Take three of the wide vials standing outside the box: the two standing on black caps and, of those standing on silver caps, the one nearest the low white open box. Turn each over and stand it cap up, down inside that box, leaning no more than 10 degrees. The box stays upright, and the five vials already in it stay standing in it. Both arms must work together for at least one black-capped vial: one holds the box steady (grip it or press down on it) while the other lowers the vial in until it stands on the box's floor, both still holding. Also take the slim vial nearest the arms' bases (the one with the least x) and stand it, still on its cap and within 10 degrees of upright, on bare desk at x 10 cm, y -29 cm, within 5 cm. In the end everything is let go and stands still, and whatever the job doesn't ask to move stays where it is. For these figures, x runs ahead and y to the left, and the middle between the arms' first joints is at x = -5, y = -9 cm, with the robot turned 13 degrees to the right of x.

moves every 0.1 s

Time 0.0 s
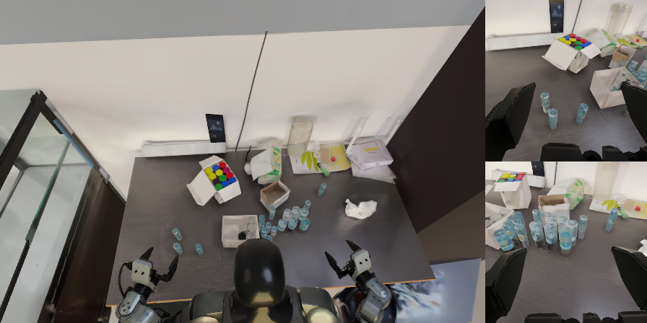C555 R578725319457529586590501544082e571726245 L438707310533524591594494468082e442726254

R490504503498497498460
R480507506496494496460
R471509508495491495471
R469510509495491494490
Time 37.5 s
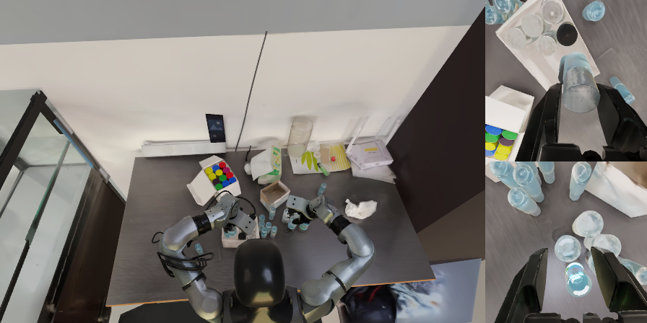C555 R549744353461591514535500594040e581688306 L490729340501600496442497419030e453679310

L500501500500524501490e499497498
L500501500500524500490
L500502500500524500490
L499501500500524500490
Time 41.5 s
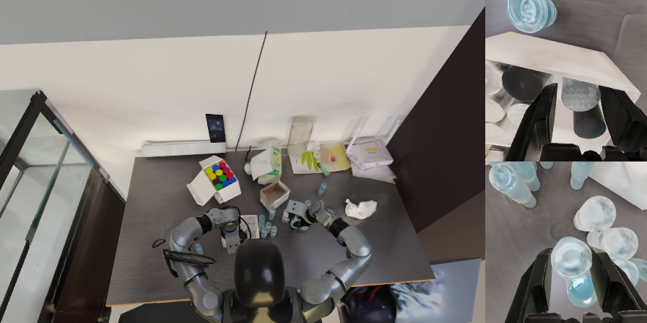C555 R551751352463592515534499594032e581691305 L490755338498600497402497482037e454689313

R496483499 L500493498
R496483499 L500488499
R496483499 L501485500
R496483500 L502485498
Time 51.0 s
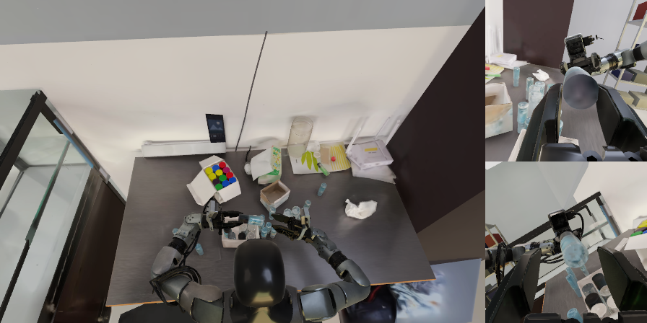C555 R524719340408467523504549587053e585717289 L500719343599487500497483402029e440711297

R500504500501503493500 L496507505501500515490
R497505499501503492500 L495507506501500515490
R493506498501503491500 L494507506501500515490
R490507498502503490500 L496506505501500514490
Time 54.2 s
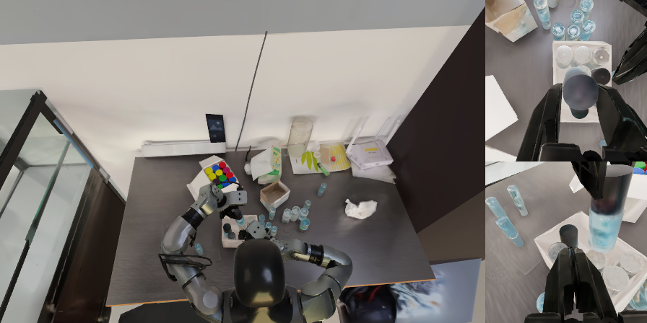C555 R496739337427545551560507580000e574717304 L495729351551586493498493400029e451689311

R496505498499501496500 L495499505501499506490
R497505499499501496500 L495499506502498505490
R496504499499501496500 L495499505502498505490
R496504499499501496500 L495499505502498504490
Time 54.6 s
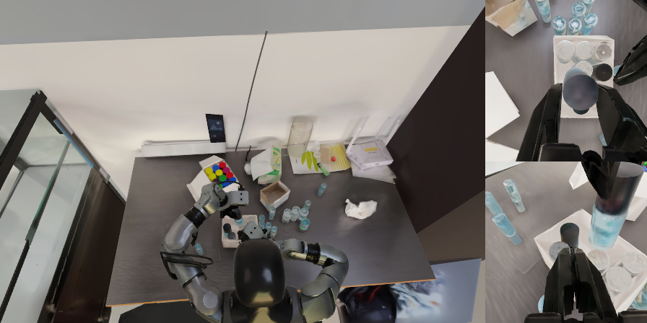C555 R495740336429548552561504579000e571717306 L495729352546589494499493400029e453688312

R498504499 L496498504501499503490
R498504499499501498500 L497499504501499503490
R497503499500501498500 L497498505501499504490
R496503499500501497500 L496498506502498505490
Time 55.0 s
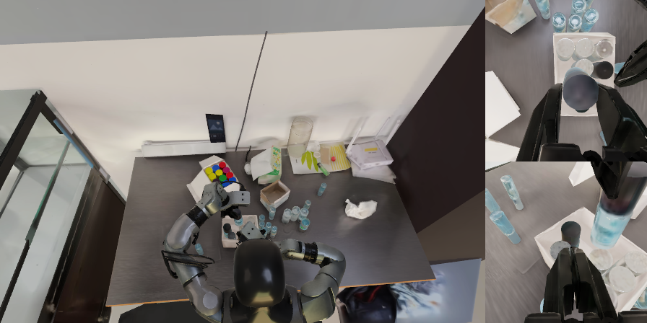C555 R494741336431550553562502578000e569718307 L495730352542590493498494400029e454688313

R496504499500501496500 L495498506502498505490
R496504499499501496500 L495499505502498504490
R497504499499501496500 L495499505502499504490
R497504499499501497500 L496498505502499504490
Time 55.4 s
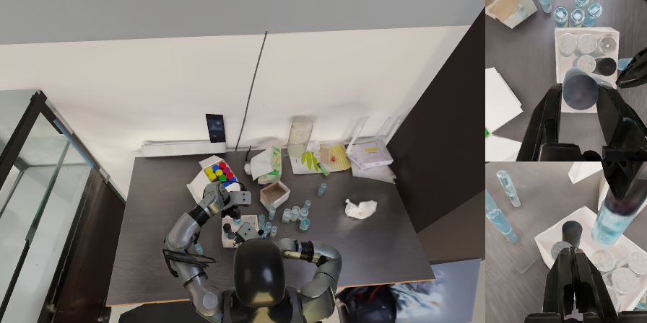C555 R493741336434553554563499577000e567718308 L494730352538592494498494400029e455687313

R498503499 L496498505501499503490
R499502499 L496498505501498502490
L496497505e501494499
L497497504
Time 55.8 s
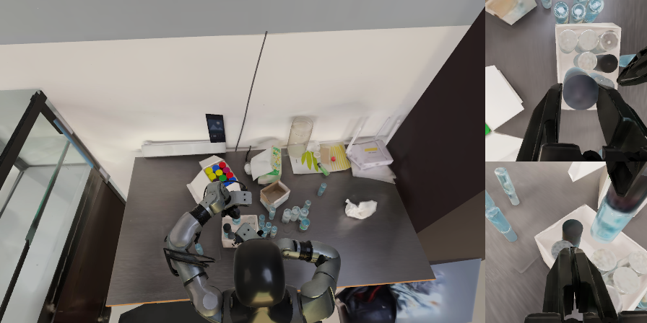C555 R492742336435553554564499577000e566718309 L494730353535593494498495400029e456686314

L498497503
L498499502
L498499502
hold
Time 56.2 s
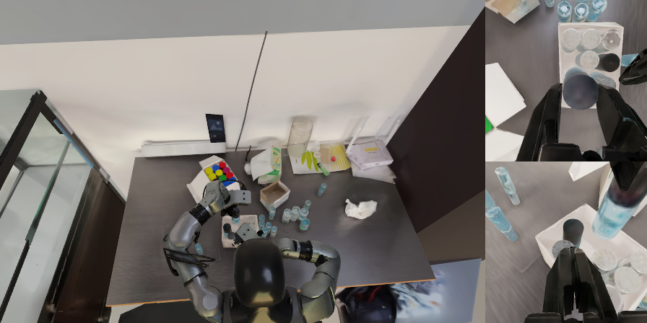C555 R492742336435554554564499577000e566718309 L493730354536593495499495400029e456686313

hold
hold
hold
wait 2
R500505499
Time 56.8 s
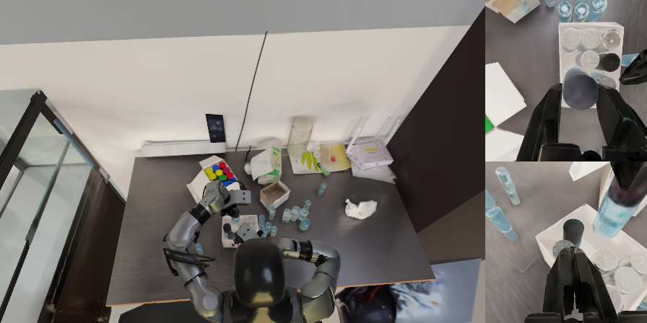C555 R492742336435554554563499577000e566719309 L493730354536593495499495400029e456685313

R500509497
R500512497
R500511499502500500500
R499511499
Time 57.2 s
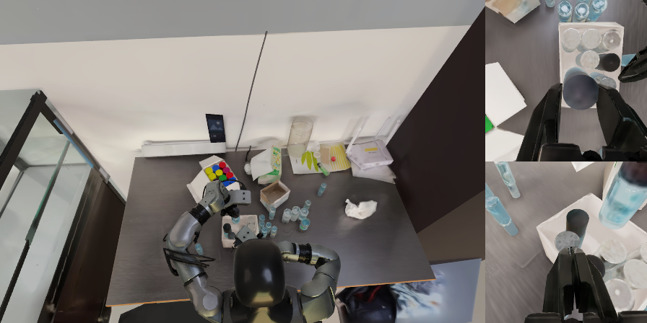C555 R492746334435555553563500577000e566720307 L493730354536593495499495400029e456685313

R500511499
R500511500
R501511500
R501512500 L500501500500492500490
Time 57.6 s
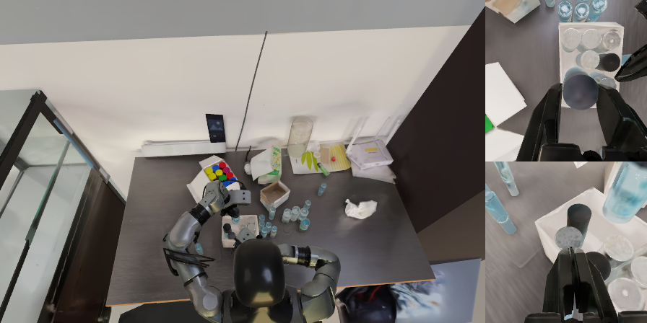C555 R492749334435553554564500577000e566722306 L493730354536593495499495400029e456685313

R503516498 L499502501500484500490
R503515497 L499503500500481500490
R504514496499499496500 L500505499500483499490
R505514495498499495500 L500508498500488500490
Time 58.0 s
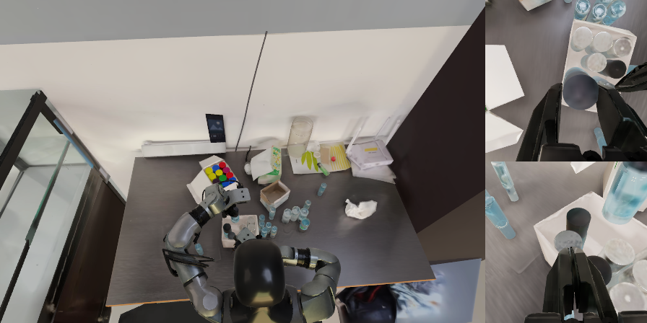C555 R491749335433550556564500577000e566723305 L492731355536593504521497402029e455686313

R505513495498499496500 L500512498499492500490
R505513495498499496500 L501513498499496500490
R505513495498499496500 L502515498
R505513495498499495500 L503515498
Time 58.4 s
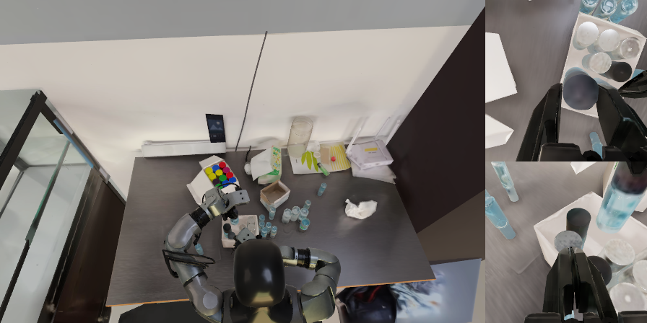C555 R491749335433549556564500577000e566723305 L491735354535593506527496404029e454688313

R505513495498499495500 L503516499
R505513495497499495500 L503515499
R505513495498499496500 L503515499
R505513495498499496500 L503515498
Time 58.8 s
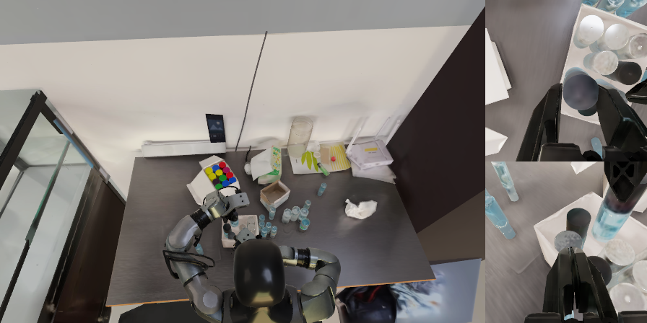C555 R491749335433549556564500577000e566723305 L491741354535594506528496404029e454691313

R505513495498499496500 L503515498
R505513495497499495500 L503510498
R505513495497499495500 L504509498
R505513495497499495500 L503510497
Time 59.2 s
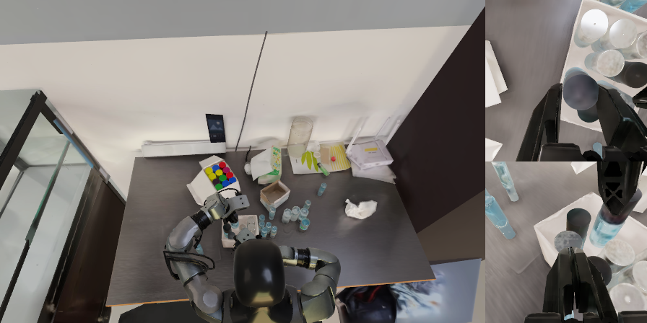C555 R491749335433549556564499577000e566723305 L491745354535594506527496404029e454693313

R505513495498499496500 L503510496
R505513495498499496500 L503509496
R505513495497499496500 L503509497
R505513495497499496500 L503509496
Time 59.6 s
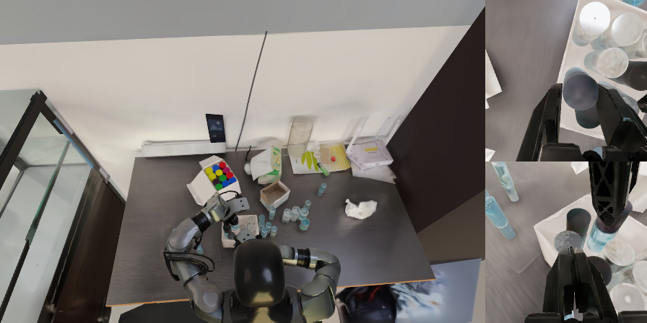C555 R491749335433549556564499577000e566723305 L491748354535594506527496404029e453695313

R505513494497499495500 L503506497
R505513495498499495500 L503506497
R505513495498499495500 L503507497
R505513495498499496500 L503507497
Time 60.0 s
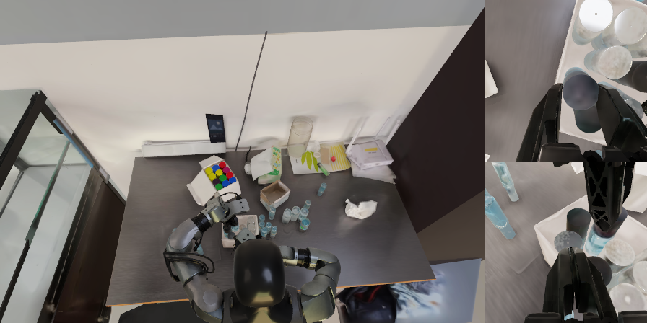C555 R491749335433549556564499577000e566723305 L491750353535594506527496404029e453696313

R505513495498499496500 L503506497
R505513495497499496500 L504505497
R505513495497499496500 L503505497
R505513494497499495500 L503505497
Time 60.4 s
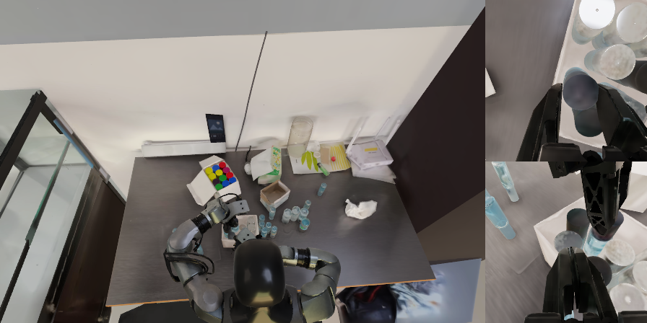C555 R491749335433549556564500577000e566723305 L491751353535594506527496404029e453697313

R505513495498499495500 L504506497
R505513495498499495500 L503506498
R505513495498499496500 L503505498
R505513495497499496500 L502504499
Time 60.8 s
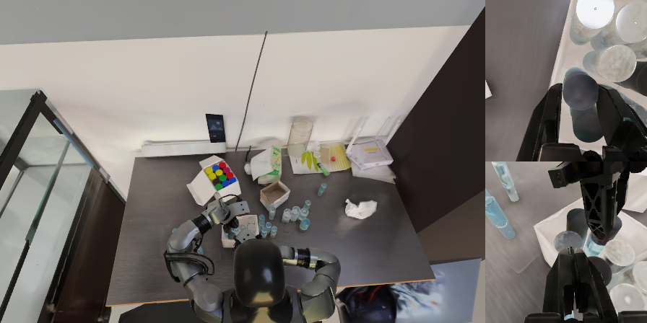C555 R491749335433549556564499577000e566723305 L492753352535593506527496404029e453698313

R505513495497499496500 L502505498
R505513494497499495500 L502505498
R505513495498499495500 L502506498
R506513495498499495500 L502506499
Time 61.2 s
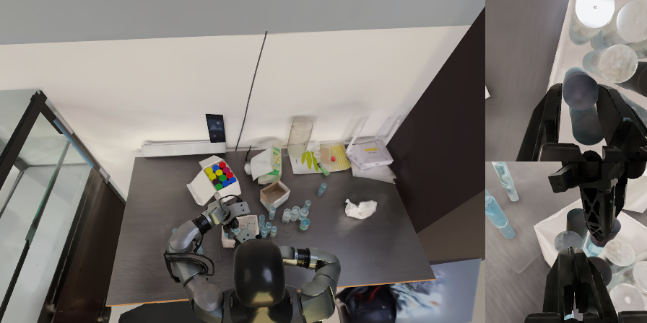C555 R491749335433549556564499577000e566723305 L492754352535593506527496404029e453699313

R506513495498500496500 L502507498
R505513495497499496500 L502507498
R506513495497499495500 L502507498
R505513494497499495500 L502507498
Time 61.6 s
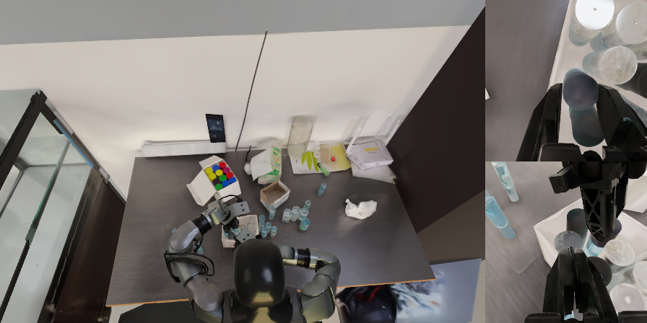C555 R491749335433549556564499577000e566723305 L492754352536593505526495404029e453699313

R505513495498499495500 L502507498
R506513495497500496500 L501507497
R506513495497499496500 L501507497
R505513495497499496500 L501507497
R505513495498499495500 L501507498
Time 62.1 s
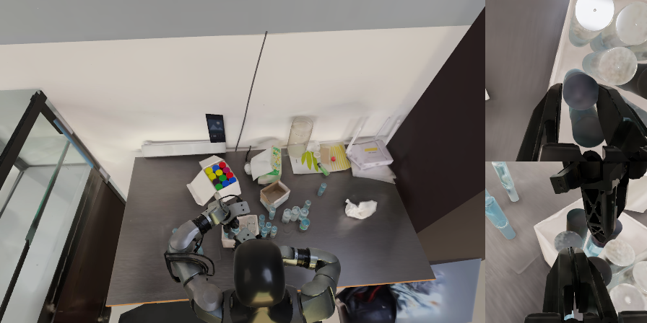C555 R491749335433549556564500577000e566723305 L492754352536593505526495404029e453699313

R506513495498499495500 L501507498
R506513495498499495500 L501507497
R505513494498499496500 L501506497
R506513495498500495500 L501507497
R506513495497500495500 L501507497
R506514495497499495500 L500505498500501501514
R505513494497499495500 L500504498500501501506
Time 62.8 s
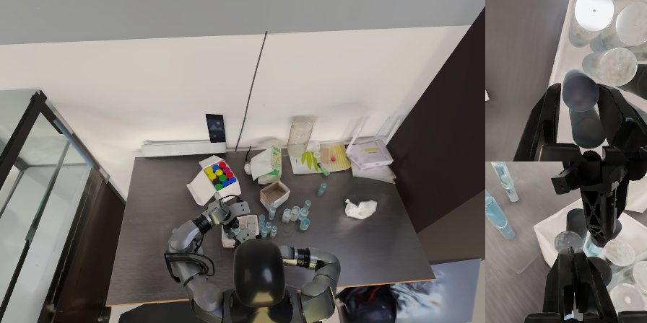C555 R491749335433549556564499577000e566723305 L492754352537593505526495404034e453699313

R505508495497499495500 L500499498
R505502495497499495500 L499495500
R505498494497499496500 L499490499
R506493494 L500487499
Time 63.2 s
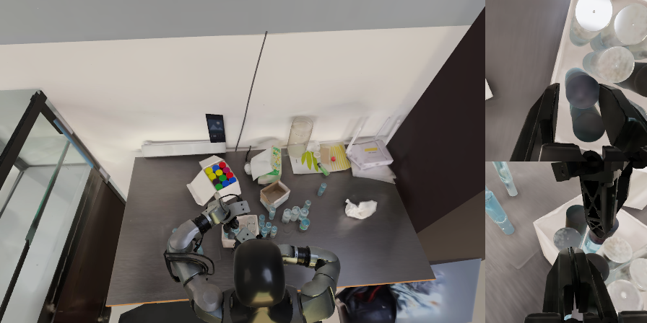C555 R492749335435553554563498577000e566722306 L492752353535593506526496404035e453697313

R505490494 L501487498
R503486495 L501487498
R502486495500498500500 L502486497
R503487494500496500500 L501486497
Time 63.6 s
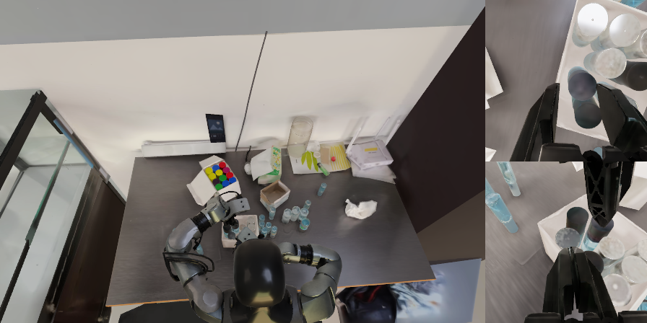C555 R494745333435555553562498578000e567720307 L491746353535594507527498404035e453695313

R505490493499494499530 L498488496499501499500
R505491491498492499530 L495490495
R504494489498489498521 L494491494500501498500
R504495488498487497500 L495490494500502497500
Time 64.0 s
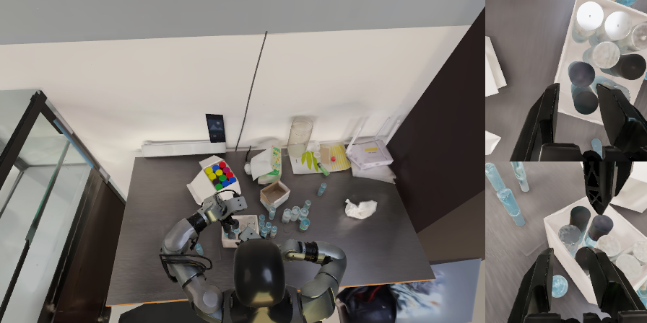C555 R496743331432557546555497584029e570715308 L489743352536593507527497404035e451692311

R504498487497484496500 L494491494500502497500
R504500486497482495500 L494492494500502497500
R505502486496480495500 L492493493500502497500
R506503487497480494500 L492493493500503497500
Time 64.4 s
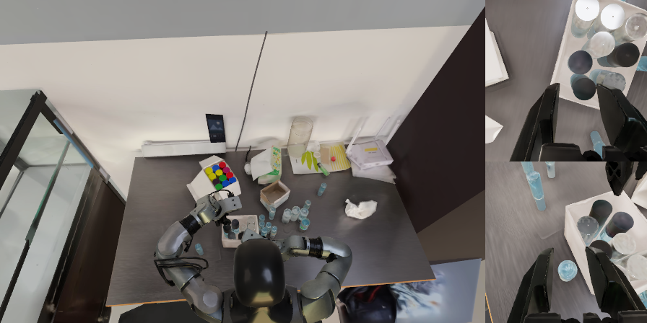C555 R497743326427563527534499594030e573710309 L485739351539592508527497404035e447691308

R505503494499488496500 L492494493500503497500
R503503498500495498500 L491495493501503497500
R502502501 L490495493501502497500
R502501503 L490495493500503497500
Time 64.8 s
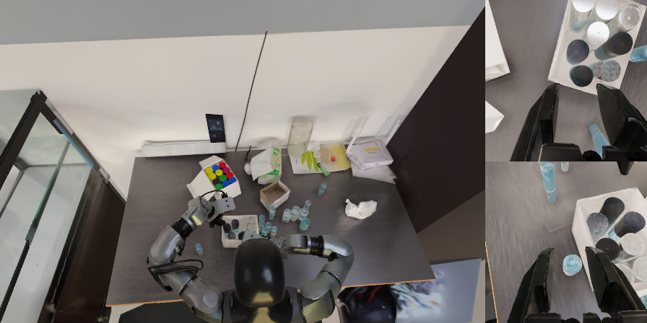C555 R497743324427565520526500597030e574708309 L481737349543590508526497403035e443690304

R502501503 L491495493500503497500
R502501503 L490496493500503498500
R502500502 L489497493500502498500
L489496493500502498500
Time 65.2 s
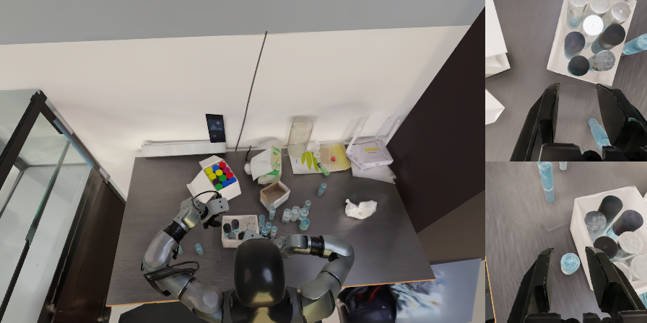C555 R498743325427565521527499596030e574708309 L477734347546588508525496403035e440689300

L489496494500502498500
L489496494501502498500e493505490
L489497494501502498500e493505490
L488495494501502498500
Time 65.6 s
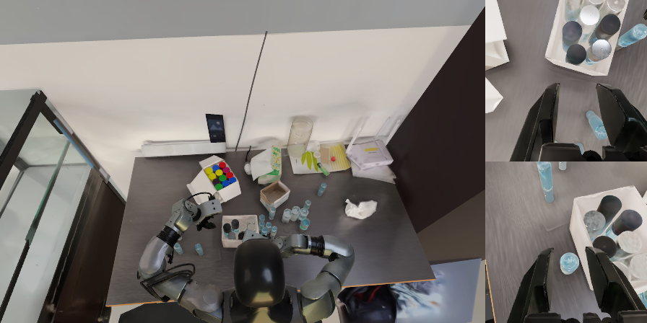C555 R498743325427565521527499596030e574708309 L472733345549587509524496403035e437690296

L489492496502503498500
L488495494500502498500
L487496495500502498500
L488497495500501498500
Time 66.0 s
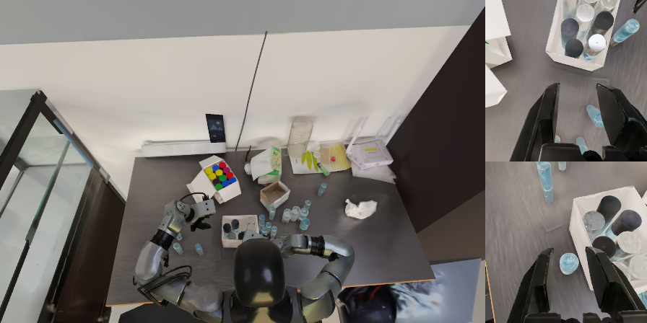C555 R498743325427565521527499596030e574708309 L468730344552585509522497403035e435689293

L492499496
L492499496500501499500
L492498495
L491498496500501498500
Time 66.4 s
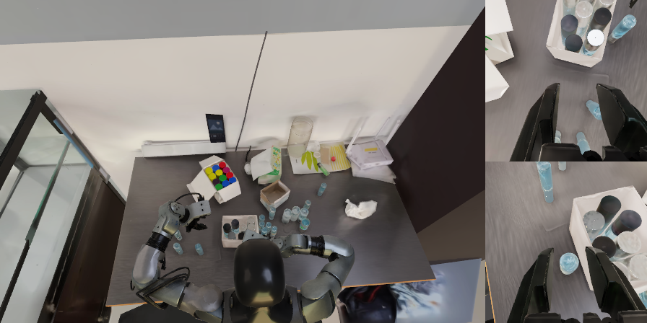C555 R498743325427565521527499596030e574708309 L465728343553584510521498402035e434689290

L492499496
L493499496
L493499496499501499500
L494500496
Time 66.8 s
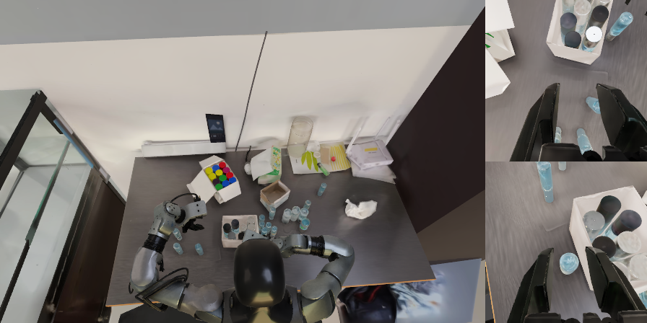C555 R498743325427565521527499596030e574708309 L463727342555583510521498402035e434688289

L494500497499500499500
L494500497
L494501497499500499500
L495501497
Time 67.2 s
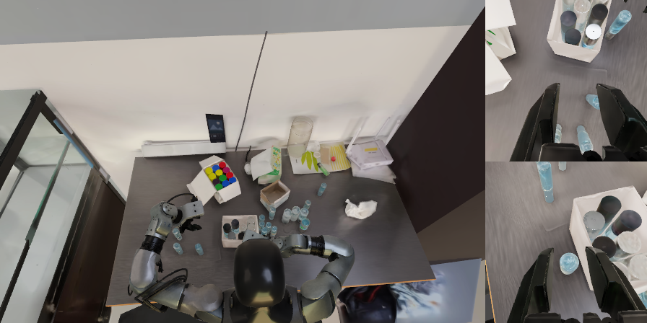C555 R498743325427565521527499596030e574708309 L461726342555583510520498402035e434688288

L495501497
L496501497499501499500
L496501497
L496501497
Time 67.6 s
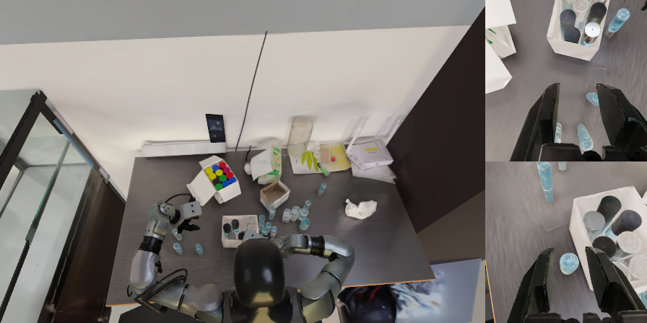C555 R498743325427565521527499596030e574708309 L460726341556582510520498402035e434688287

L496501497
L496501497499500499500
L496501497
L496501496
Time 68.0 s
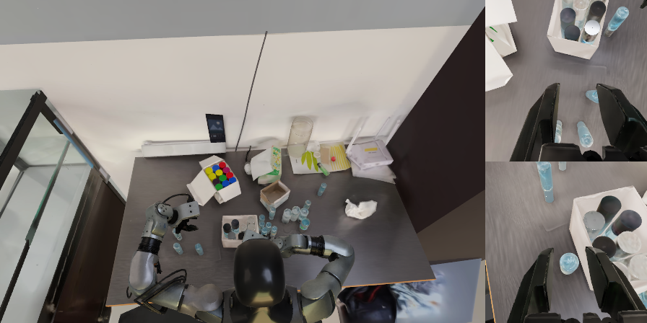C555 R498743325427565521527499596030e574708309 L458725341556582510520498402035e433688287

L496501496
L497501496499500498500
L498501497
L499501498
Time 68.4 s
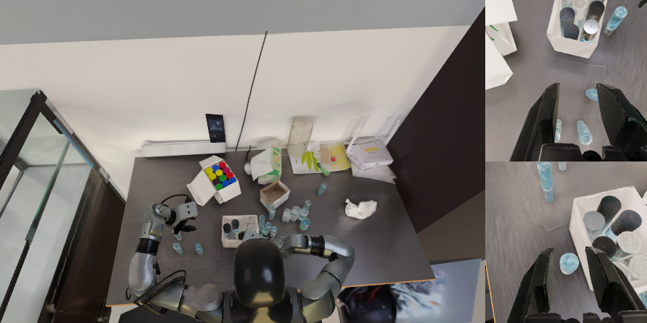C555 R498743325427565521527499596030e574708309 L457724340557581510520498402035e433688286

L500502498
L500502498
L501503498
L501503498
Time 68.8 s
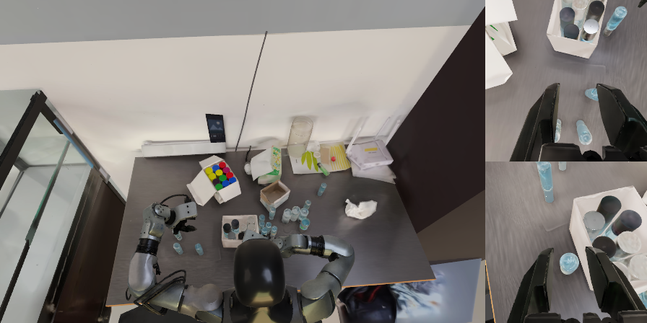C555 R498743325427565521527499596030e574708309 L457725340558581510520498402035e433688286

L501502499
hold
hold
R500510500
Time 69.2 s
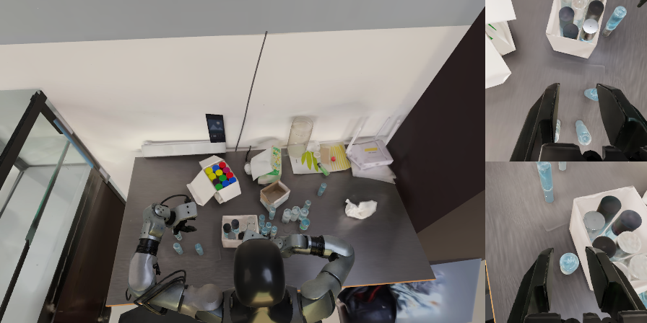C555 R498743325427565521527499596030e574708309 L457725340558581510520498402035e433688286

R500521501
R500528502
R500529503
R500525503
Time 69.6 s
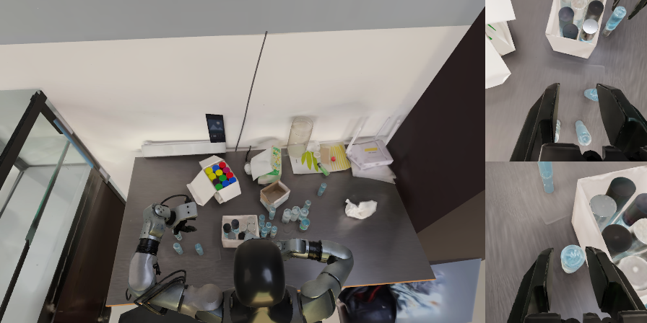C555 R498752324427565521527500596030e574713307 L457725340558581509520497402035e433688286

R500521503
R500512502501499499480
R500506501500499499480
R500502500500499499489
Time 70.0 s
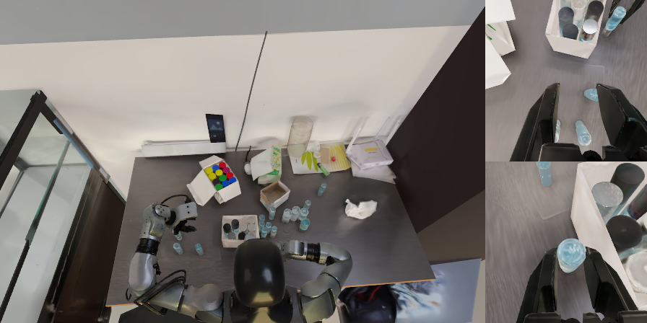C555 R498756325427565521527499596022e574715306 L457725340558581509520497402035e433688286

R500502499500500499490
R500502499500500499490
R500502499
R501502499
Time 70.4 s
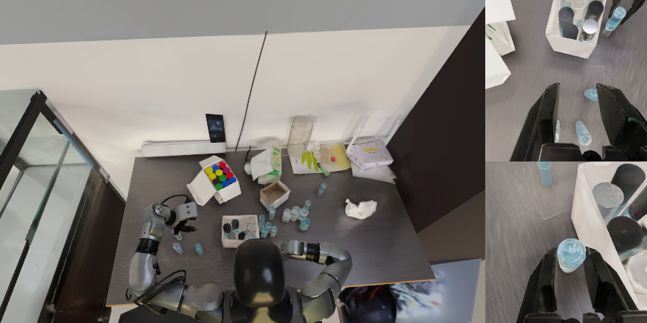C555 R498756325427565520526499596021e573715306 L457725340558581509520497402035e433688286

R503494499
R505485499
R511482498500499500490
R513481497499498502490
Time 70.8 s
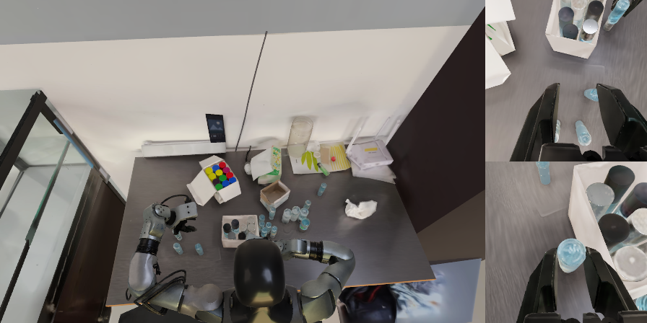C555 R501753325429567521526498596021e576711306 L457725340558581509520497402035e433688286

R519487497499497502490
R521489495499496503490
R524492496500496503490
R524492498502496503490e520489477
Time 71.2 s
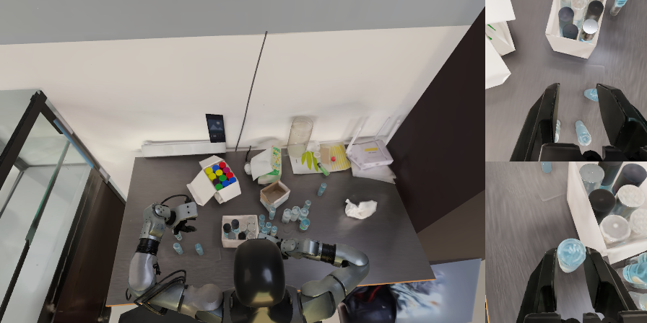C555 R511751324428568517524501597022e583705300 L457725340558581509520497402035e433688286

R524493498502495503490e517489477
R525493499503495503490
R526492501503495502490
R527494501502496502490
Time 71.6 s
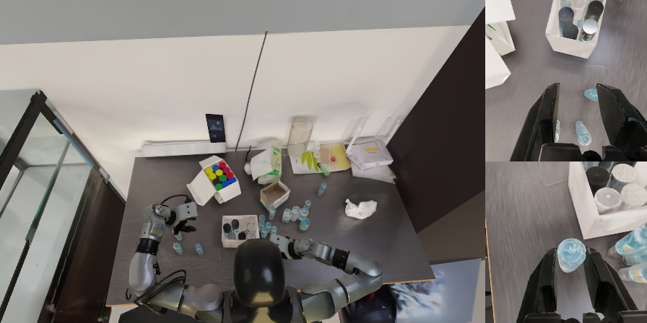C555 R521750323427567513519501598022e589700292 L457725340558581509520497402035e433688286

R527494500502496502490
R528495500502496502490
R528495501502496502490
R529495501502497501490
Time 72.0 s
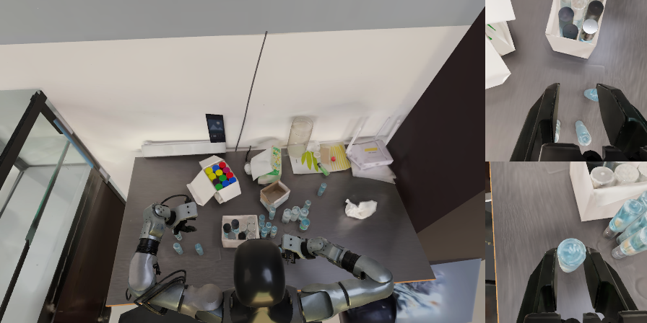C555 R532750322426566510515501599022e591694287 L457725340558581509520497402035e433688286

R530495501502497501490
R530496500502497501490
R528499501502497501490
R528502501502497501490
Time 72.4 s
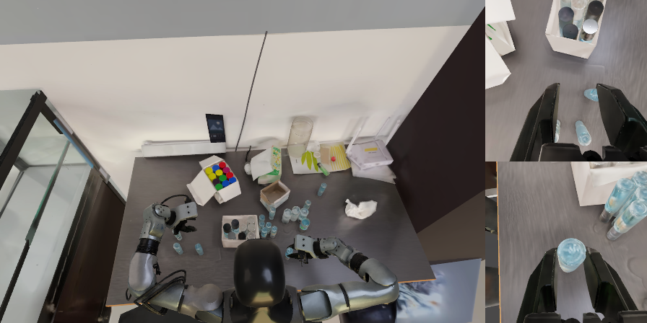C555 R540749321425565508511501599022e592691284 L457725340558581509520497402035e433688286

R525506501
R523509500
R516512500
R512514500
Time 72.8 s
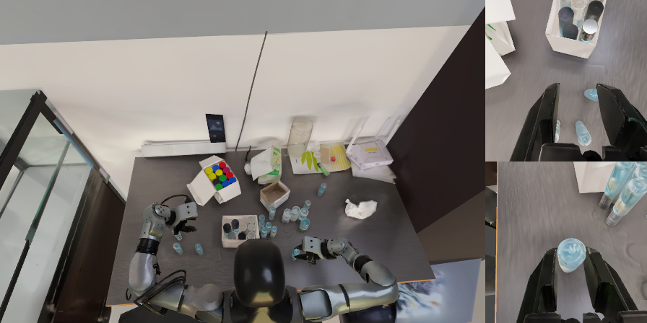C555 R547753321424564507509500600022e592693283 L457725340558581509520497402035e433688286

R508513501
R507512500
R505507500
R504503500
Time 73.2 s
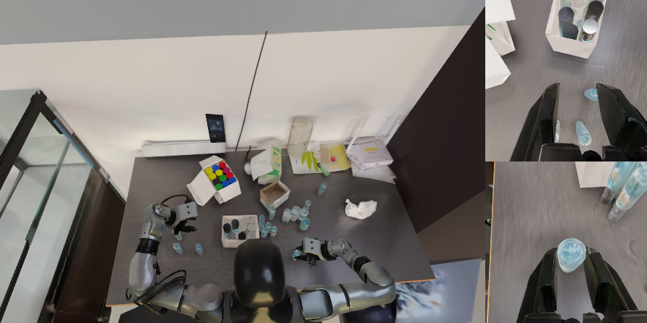C555 R548756321423564507509499600022e592696284 L457725340558581509520497402035e433688286

R505503499
R505503500
R505503500499500498535
R504502499499500498535
